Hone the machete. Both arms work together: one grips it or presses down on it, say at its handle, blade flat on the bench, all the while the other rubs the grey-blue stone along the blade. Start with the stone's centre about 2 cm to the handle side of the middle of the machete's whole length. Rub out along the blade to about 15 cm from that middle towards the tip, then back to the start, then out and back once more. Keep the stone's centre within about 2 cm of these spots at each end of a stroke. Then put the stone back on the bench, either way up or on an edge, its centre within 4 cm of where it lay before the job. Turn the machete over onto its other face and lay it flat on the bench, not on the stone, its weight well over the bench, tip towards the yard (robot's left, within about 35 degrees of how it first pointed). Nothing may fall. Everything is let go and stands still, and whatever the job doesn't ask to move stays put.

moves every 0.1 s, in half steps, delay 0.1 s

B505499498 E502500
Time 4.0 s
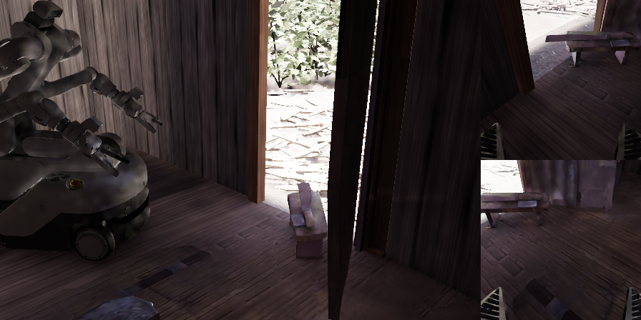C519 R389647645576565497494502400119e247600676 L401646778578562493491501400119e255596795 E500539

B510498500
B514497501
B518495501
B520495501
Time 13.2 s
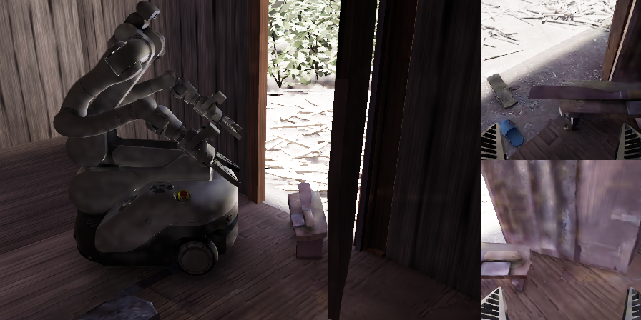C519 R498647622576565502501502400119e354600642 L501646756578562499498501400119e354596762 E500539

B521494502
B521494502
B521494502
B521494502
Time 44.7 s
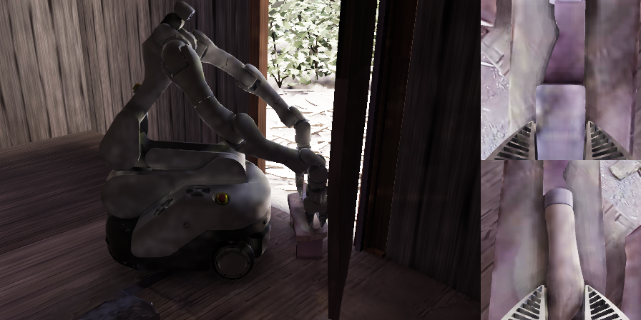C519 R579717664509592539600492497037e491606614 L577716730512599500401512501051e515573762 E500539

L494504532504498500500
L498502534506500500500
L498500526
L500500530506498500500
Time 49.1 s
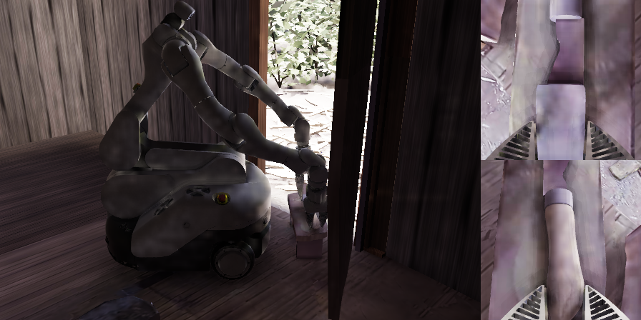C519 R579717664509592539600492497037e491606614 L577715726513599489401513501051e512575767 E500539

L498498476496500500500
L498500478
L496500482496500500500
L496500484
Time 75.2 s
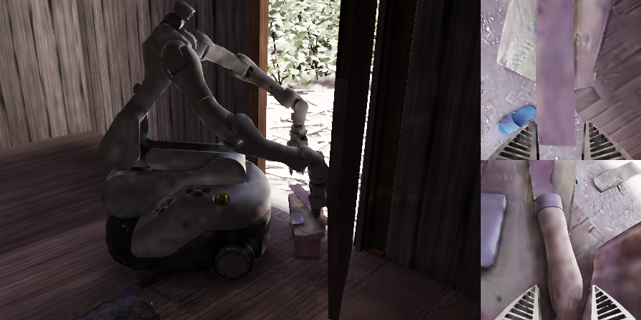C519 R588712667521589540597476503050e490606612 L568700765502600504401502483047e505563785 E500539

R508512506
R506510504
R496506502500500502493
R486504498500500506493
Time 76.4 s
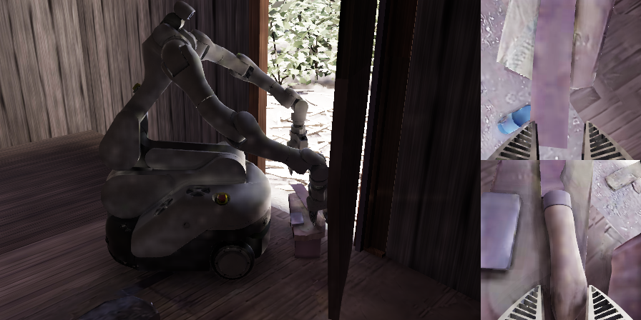C519 R583715668513590541599484504044e493605616 L568700765502600504401502483047e505563785 E500539

R492502498
R492502498498502504500
R492504498
R490506494500500504500
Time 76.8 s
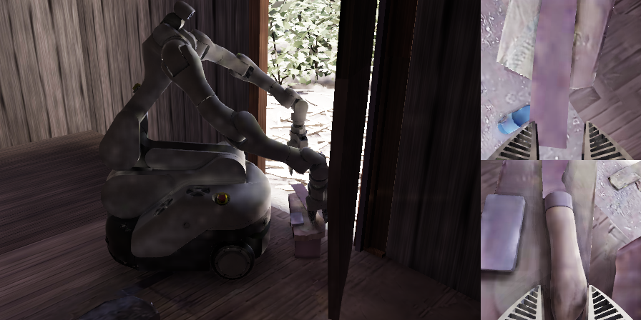C519 R582715668512591540599486504044e493605617 L568700765502600504401502483047e505563785 E500539

R488506496
R490504496500500504500
R490504498
R490506496498500504500
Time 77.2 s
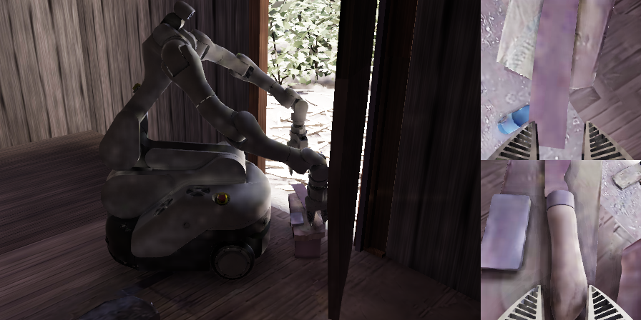C519 R580716668509591541599488504044e493605617 L568700765502600504401502483047e505563785 E500539

R490506496498500506500
R492504496
hold
hold
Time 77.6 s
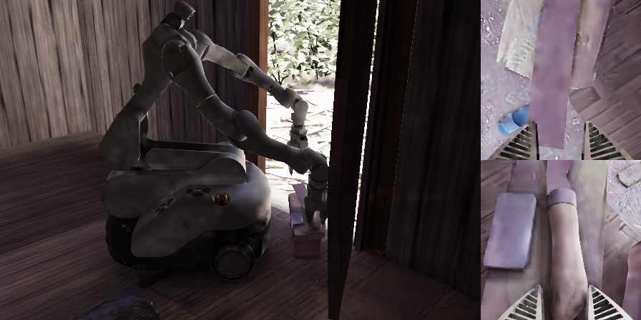C519 R579716668507591540599490505044e493605618 L568700765502600504401502483047e505563785 E500539

R498504494
R498504494
R498504496
R498502496
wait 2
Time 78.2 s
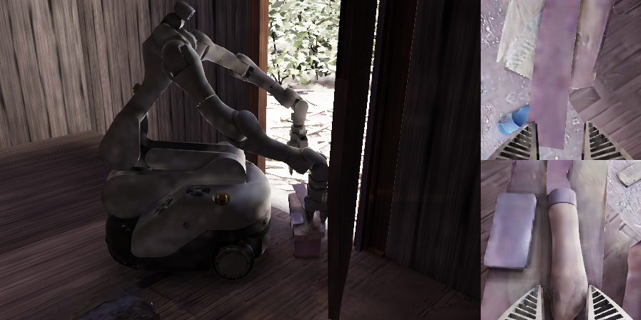C519 R579716667507592540599490505044e493605618 L568700765502600504401502483047e505563785 E500539

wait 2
R500502504506504502500
R498502506512506506500
R498500506508502504484
R504496506502500500484
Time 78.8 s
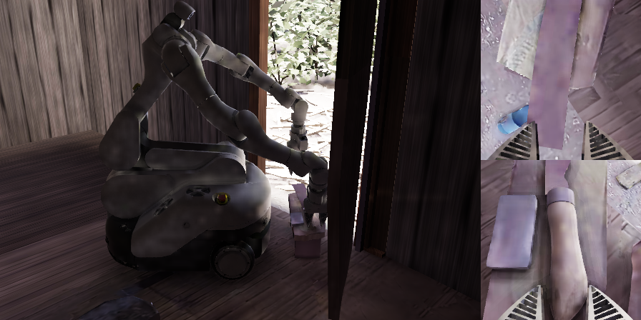C519 R578718667505590543600493501040e494605619 L568700765502600504401502483047e505563785 E500539

R506494506502500498492
R506496506502500498492
R504498504500500500491
R510496504502498484490
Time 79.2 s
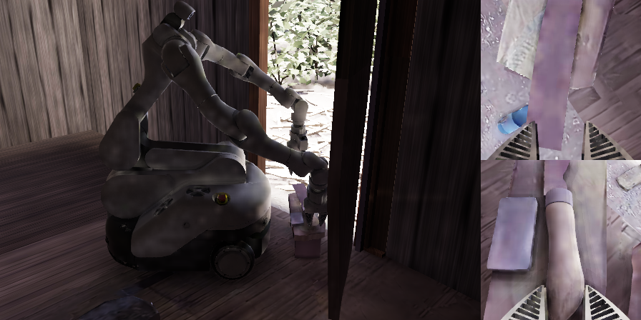C519 R578717667505590544600493501037e493605618 L568700765502600504401502483047e505563785 E500539

R514494504504494468490
R502504492502494464490
R498506490502494464490
R498506492502494464490
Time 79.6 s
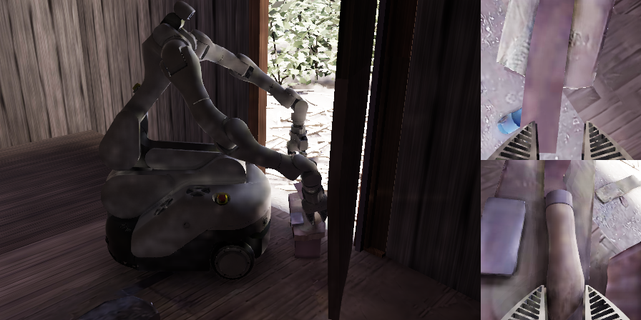C519 R581715669523585547596471504037e484609609 L568700765502600504401502483047e505563785 E500539

R498504494502494464490
R498502496502496464490
R496502496502496466490
R496502498502494466490
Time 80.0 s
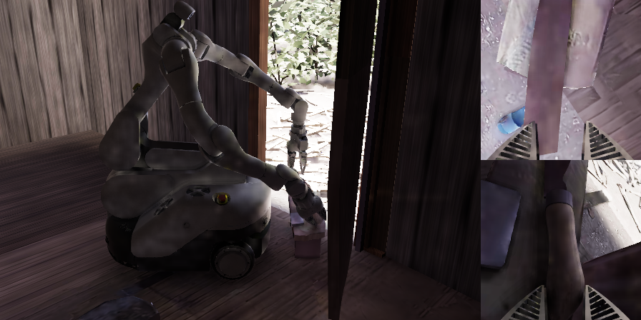C519 R583714669544575550584446506037e473613602 L568700765502600504401502483047e505563785 E500539

R498500502502492464490
R496500502504494464490
R494500502504494466490
R496500504502494466490
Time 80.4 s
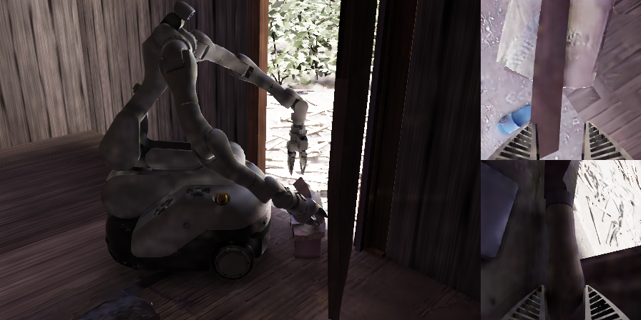C519 R584712669561559553566425508037e467614602 L568700765502600504401502483047e505563785 E500539

R498498506502494464490
R496498506504494466490
R498496506504494466490
R502498508502496480490
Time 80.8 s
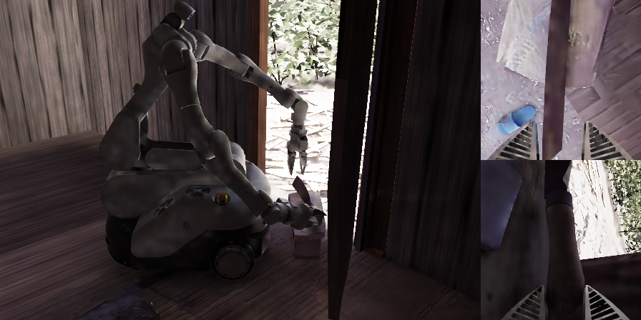C519 R584710668572540557544410507037e468616609 L568700765502600504401502483047e505563785 E500539

R504500510
R502498510
R498498508e498500494
R498498506
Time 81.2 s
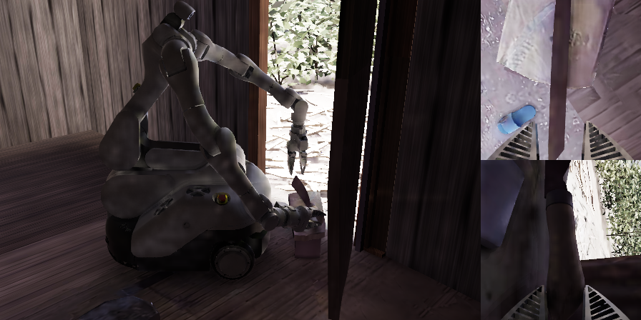C519 R584711669574536557539408507037e472617617 L568700765502600504401502483047e505563785 E500539

R504496500
R504498500
hold
hold
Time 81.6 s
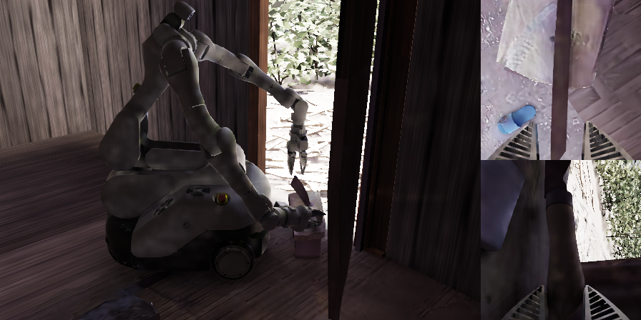C519 R584710669573536558539408508037e472616616 L568700765502600504401502483047e505563785 E500539

hold
hold
hold
hold
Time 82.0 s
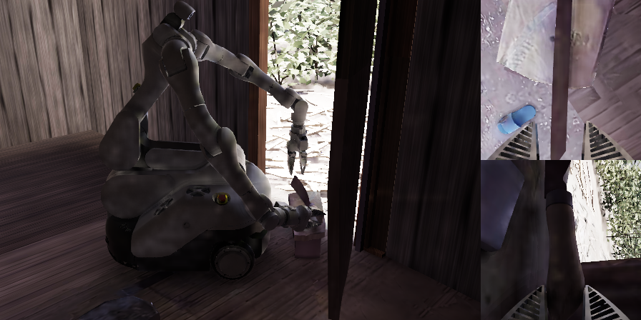C519 R584710669573536558539408508037e472616616 L568700765502600504401502483047e505563785 E500539

hold
L502512500502500500494
L504524500502502498494
L504532498
L502532500502504498500
L502530500
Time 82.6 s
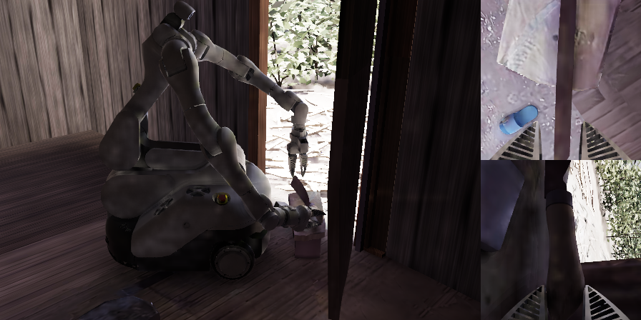C519 R584710670573536558539408508037e472616617 L570704765503600504401504484041e506565783 E500539

L498528500
L498520500
L498518500
L498520502
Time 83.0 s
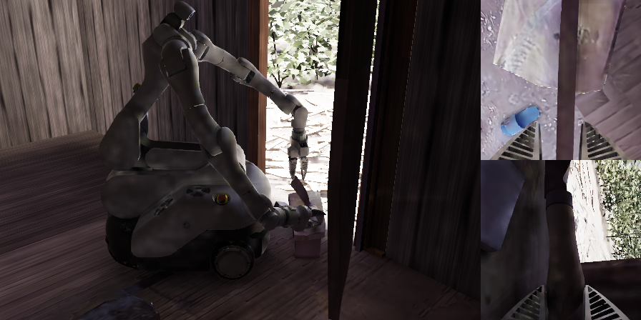C519 R584710670573536558539408508037e472616617 L571708765504600505401505484041e507568781 E500539

L496520500
L496518500
L498518500
L498516500
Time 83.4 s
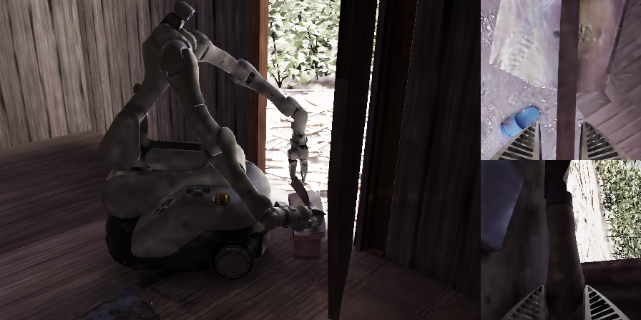C519 R584710670573536558539408508037e472616617 L571711765504600505401505485041e507569779 E500539

L496516498
L496514500
L496512500
L498512500
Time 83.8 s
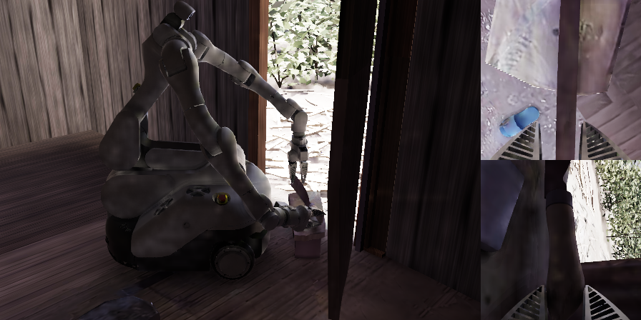C519 R584710670573536558539408508037e472616617 L571713766504600505401505485041e508571778 E500539

L498512498
L498512498
L498512498
L498512500
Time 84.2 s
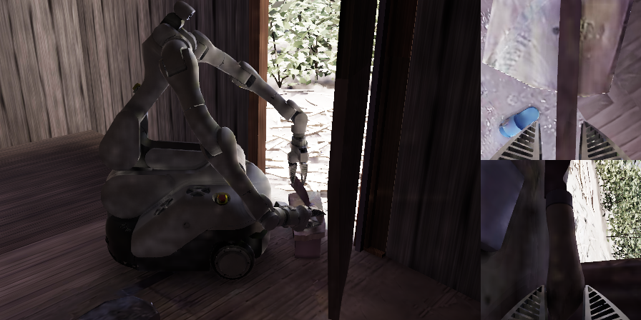C519 R584710670573536558539408508037e472616617 L571715766504600505401505485041e508572777 E500539

L498512498
L496510498
L496510498
L498510500
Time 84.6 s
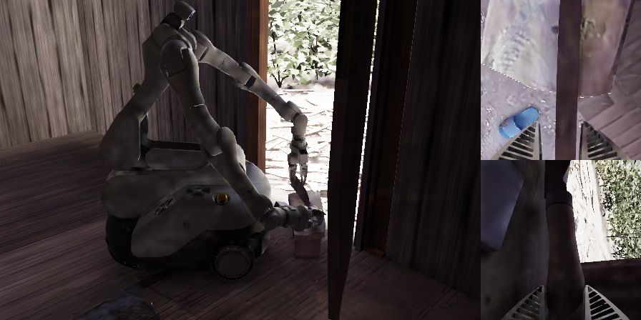C519 R584710670573536558539408508037e472616617 L571716766504600505401505485041e508573776 E500539

L498510498
L498506498
L498504498
hold
